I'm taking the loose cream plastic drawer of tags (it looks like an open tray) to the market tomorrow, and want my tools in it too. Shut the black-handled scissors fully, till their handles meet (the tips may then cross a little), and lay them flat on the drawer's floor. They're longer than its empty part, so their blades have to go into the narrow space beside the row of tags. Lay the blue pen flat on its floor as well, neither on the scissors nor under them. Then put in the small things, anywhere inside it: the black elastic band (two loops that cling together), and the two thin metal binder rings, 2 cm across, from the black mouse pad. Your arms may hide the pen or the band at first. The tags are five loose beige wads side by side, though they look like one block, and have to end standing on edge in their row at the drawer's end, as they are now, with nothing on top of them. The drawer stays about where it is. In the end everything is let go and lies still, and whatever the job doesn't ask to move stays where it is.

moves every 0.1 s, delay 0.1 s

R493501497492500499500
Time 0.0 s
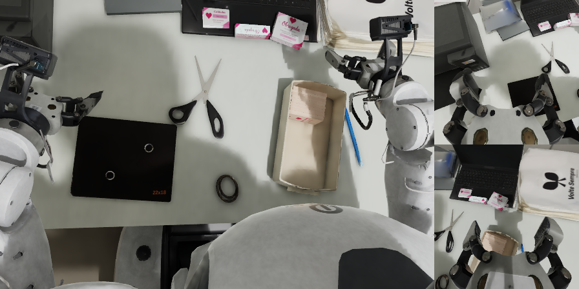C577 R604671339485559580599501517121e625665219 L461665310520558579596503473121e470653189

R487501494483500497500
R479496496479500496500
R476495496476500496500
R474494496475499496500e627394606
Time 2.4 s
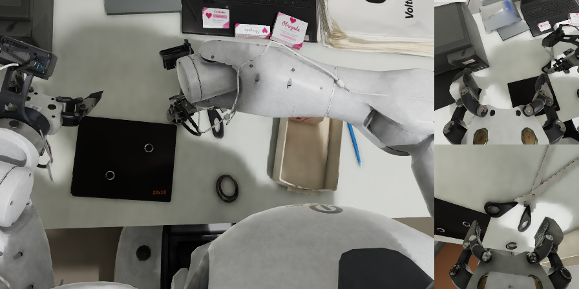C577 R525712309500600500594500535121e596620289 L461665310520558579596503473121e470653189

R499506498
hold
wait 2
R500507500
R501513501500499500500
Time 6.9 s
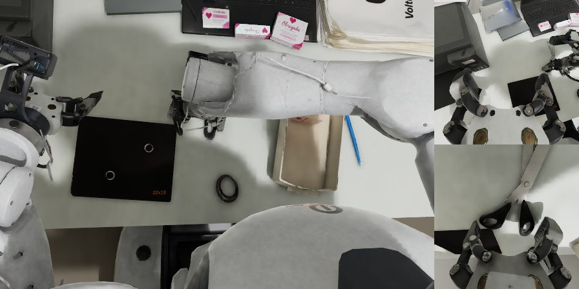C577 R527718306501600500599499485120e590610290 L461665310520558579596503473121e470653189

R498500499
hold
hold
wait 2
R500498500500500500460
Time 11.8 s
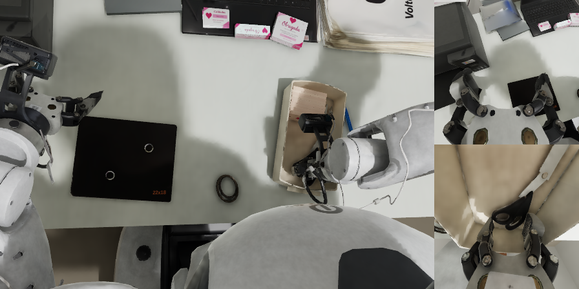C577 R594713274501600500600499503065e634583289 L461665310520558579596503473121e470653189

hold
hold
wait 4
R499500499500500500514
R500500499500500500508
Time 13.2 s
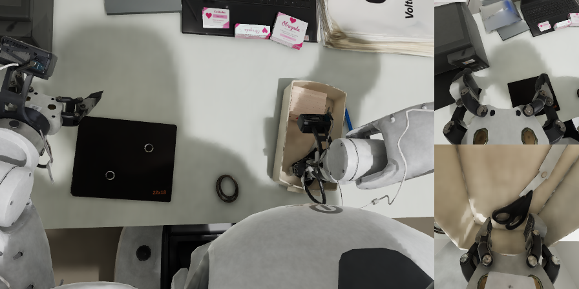C577 R594712274501600500600499503072e635581288 L461665310520558579596503473121e470653189

R501453504
R503446506
R519459519501497501500e526458467
R534474530501494501500e526467466
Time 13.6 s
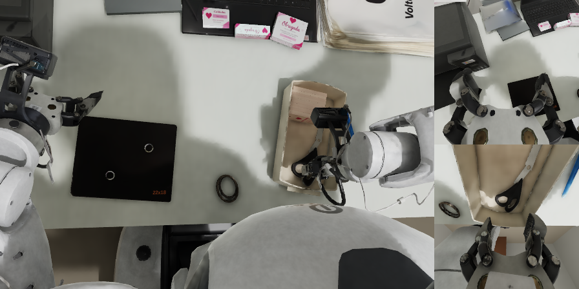C577 R596695274501600499600500505072e640567281 L461665310520558579596503473121e470653189

R546488535501495500500
R549496538502494499500
R552500538501494499500
R551501537501494499500
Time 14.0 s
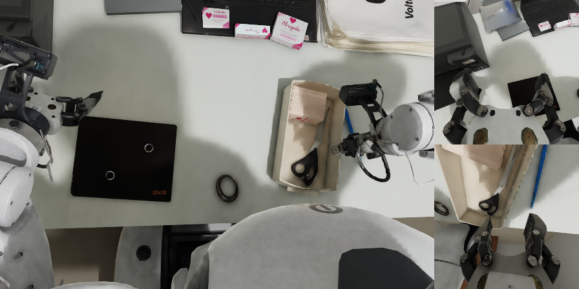C577 R613691287499600499599501517072e646558272 L461665310520558579596503473121e470653189

R544514531501495499500e511512500
R535526524501496499500e511524509
R519537510
R508541502
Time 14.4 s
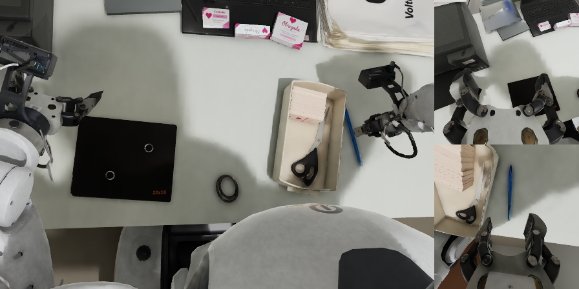C577 R629698299500600501597500525072e649562272 L461665310520558579596503473121e470653189

R501536498
R500529498
R500515499
R500505499e504506499
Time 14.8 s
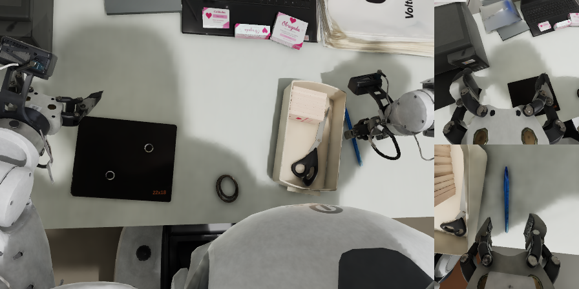C577 R630710299500600500597500524072e649573278 L461665310520558579596503473121e470653189

Re504503498
hold
hold
hold
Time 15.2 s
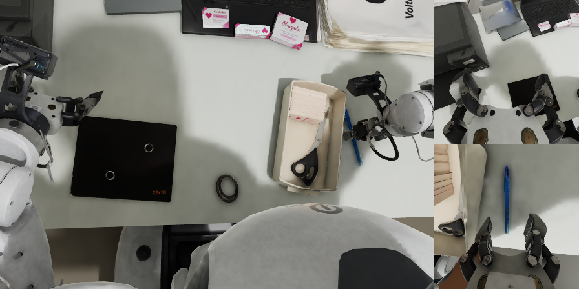C577 R629711299500600500597500525072e650574278 L461665310520558579596503473121e470653189

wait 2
R499505500500500500464
R498509500500500500464
R497511499500500500477
R497510500500500500494
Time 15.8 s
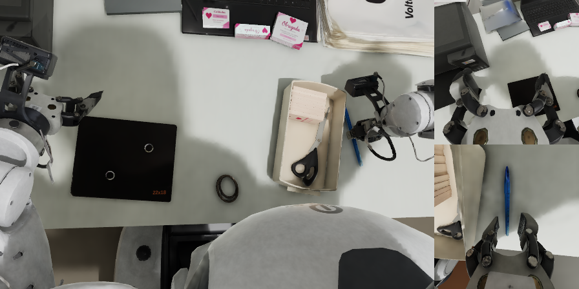C577 R629713299500600500597500524040e650576279 L461665310520558579596503473121e470653189

R498506500
R499502500
hold
hold
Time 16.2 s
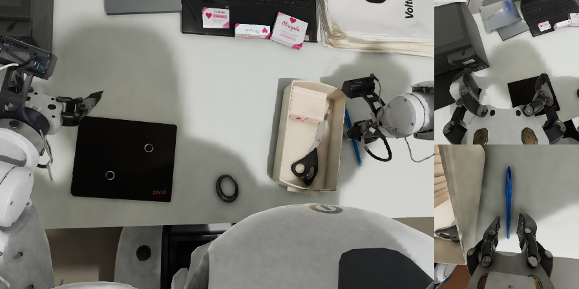C577 R629715299500600500597500524037e649578280 L461665310520558579596503473121e470653189

R500500501500500500463
R500500501500500500463
R500500500500500500477
R500500500500500500493
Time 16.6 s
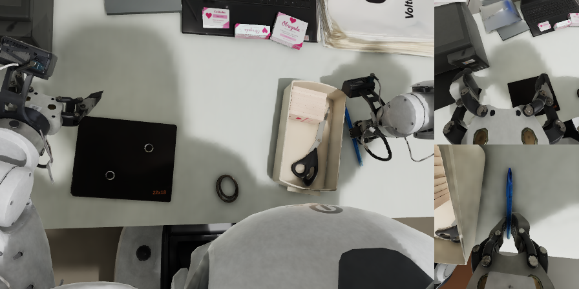C577 R629715299500600500597500524009e649577280 L461665310520558579596503473121e470653189

R500500500500500500493
R500500500500500500493
R500484500500503500493
R500467500500506500493
R499454502501509500493
R499449502501510500493
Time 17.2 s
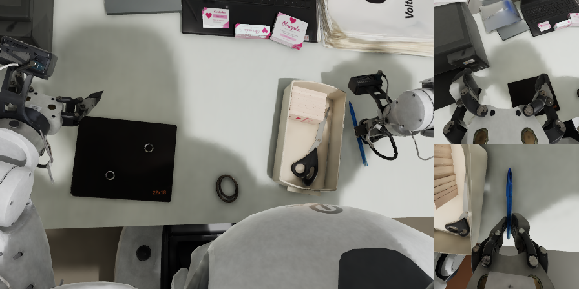C577 R629707298501600499598500518009e651572276 L461665310520558579596503473121e470653189

R485457498501516501493e517479472
R471466495501523501493e519493478
R455484489501525502493
R450498489501524501493
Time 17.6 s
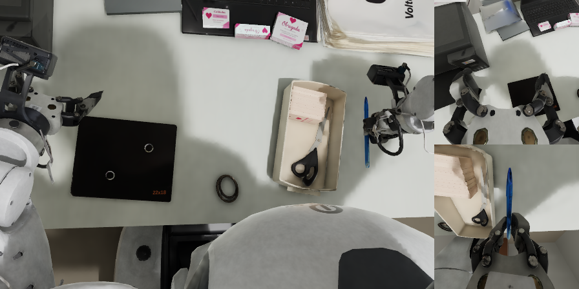C577 R622692296502600500599498489009e656565268 L461665310520558579596503473121e470653189

R448506482499524502493
R448507482500525502493
R452507483499523502493
R455507484499521501493e471508527
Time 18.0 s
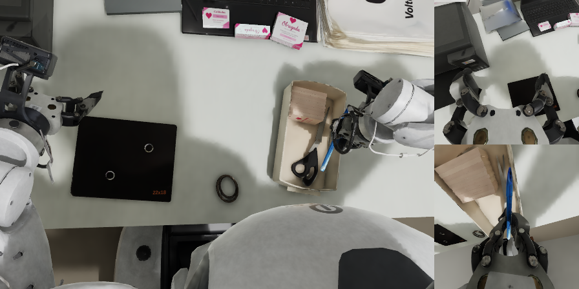C577 R602693291501600500588499452009e657575273 L461665310520558579596503473121e470653189

R467505489500515500493e471500523
R480503492500508500493
R490501496500504501493
R496500498
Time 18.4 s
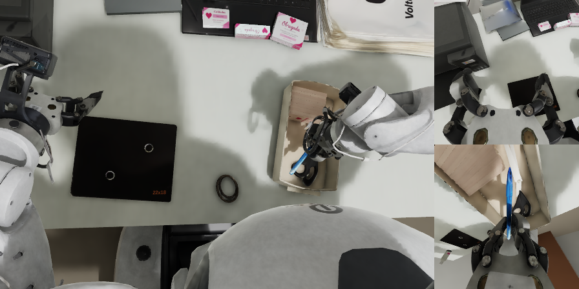C577 R590695287500600500576500435009e649578280 L461665310520558579596503473121e470653189

hold
hold
R497507500500498500493
R495515499500496500493
R496524498
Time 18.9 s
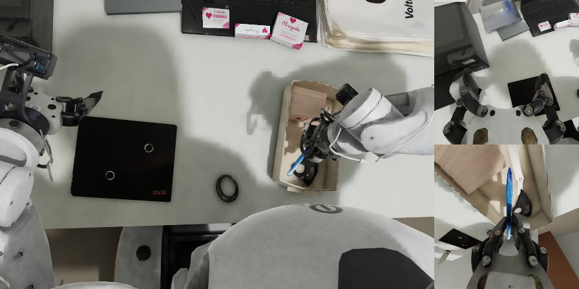C577 R589697287500600500578500437009e647579282 L461665310520558579596503473121e470653189

R498529499
R500529498
R501528498
R501522498
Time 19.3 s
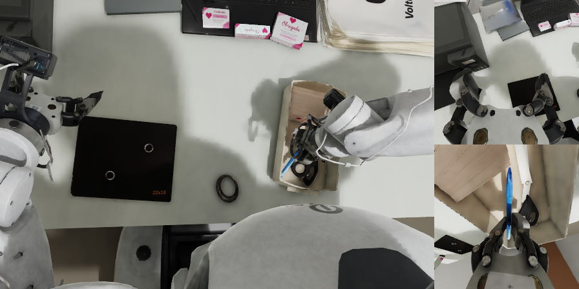C577 R588708287500600500579500438009e644586285 L461665310520558579596503473121e470653189

R502516499
R501508500
R501503500
hold
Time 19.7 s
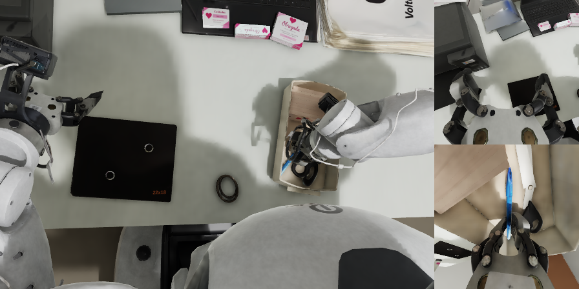C577 R589713286500600500579500438009e642590286 L461665310520558579596503473121e470653189

hold
R500500500500500500514
R500500500500500500510
R500500500500500500506
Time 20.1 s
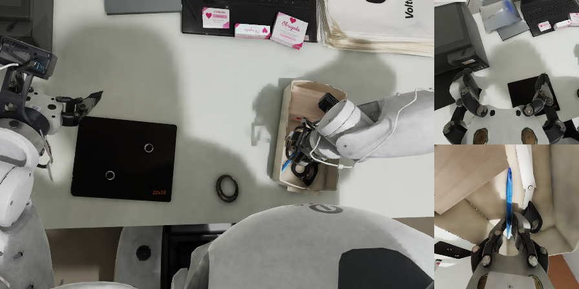C577 R589713286500600500579500438014e642590286 L461665310520558579596503473121e470653189

hold
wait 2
R500483500
R500466500
R496451501501498500500
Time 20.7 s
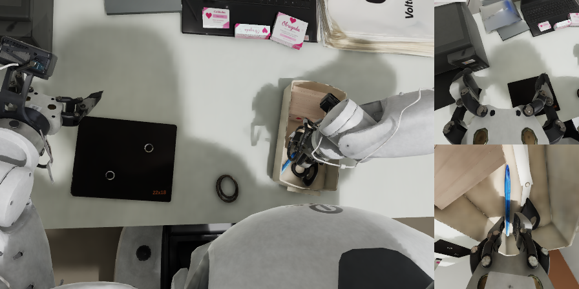C577 R589709286500600499579499438018e643588286 L461665310520558579596503473121e470653189

R492445500501496501500
R476462493502486501500e493478498
R464481485502477501500
R458497476500472500500
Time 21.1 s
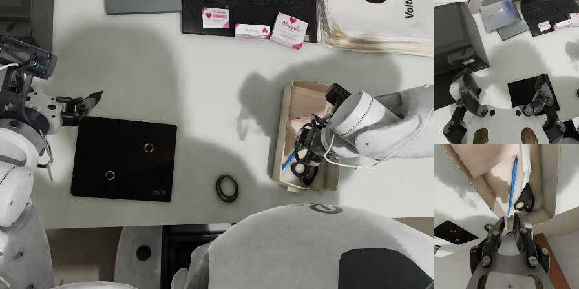C577 R583693284500600500586500449018e642577284 L461665310520558579596503473121e470653189

R458504476499472500500
R458506476499472500500
R458506477500473501500e442498512
R457506476500473501500e437495508
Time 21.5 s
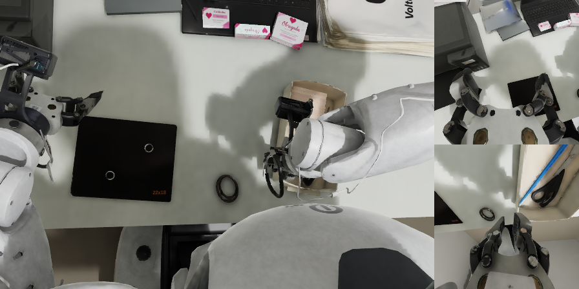C577 R566694274500600499599500487018e624579291 L461665310520558579596503473121e470653189

R460506479501472499500
R461515480501474500500
R462524479500476500500
R478527485499486500500e456511495
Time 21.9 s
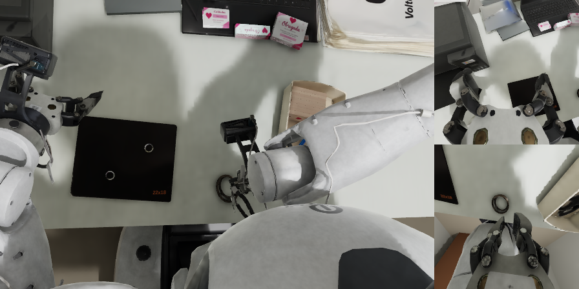C577 R548700265500600501595499530018e601582293 L461665310520558579596503473121e470653189

R491526493499495500500e471509495
R502515503
R500505500
hold
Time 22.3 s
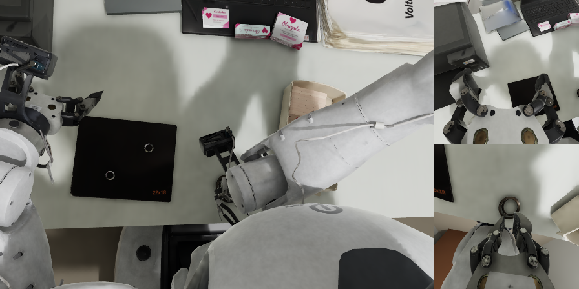C577 R545707263500600500594500535018e591585292 L461665310520558579596503473121e470653189

hold
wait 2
R500504501500501500540
R500509501500501500540
R501511500500501500540
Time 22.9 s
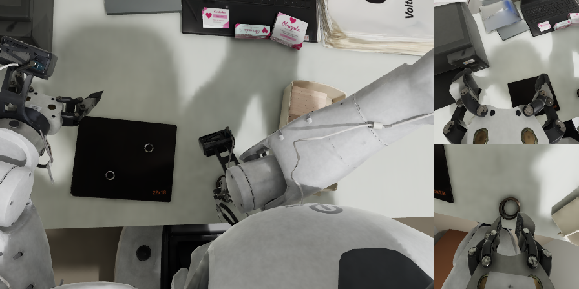C577 R545708263500600500594500534040e591586292 L461665310520558579596503473121e470653189

R501511500500501500525
R501511500500501500513
R500511500
R500510500
